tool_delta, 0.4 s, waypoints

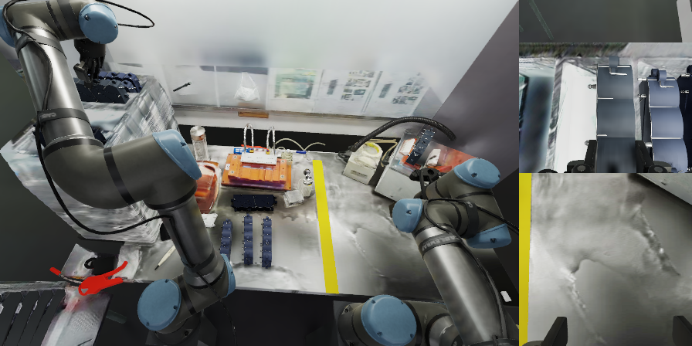R 515 712 408, 1 98 21, 100 0 -6, 88. L -532 432 724, -43 90 3, 6 0 100, 34. Camera 947, 2 77 63, 100 -3 0

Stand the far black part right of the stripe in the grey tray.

R500500500500501500500 L488504522500500500466
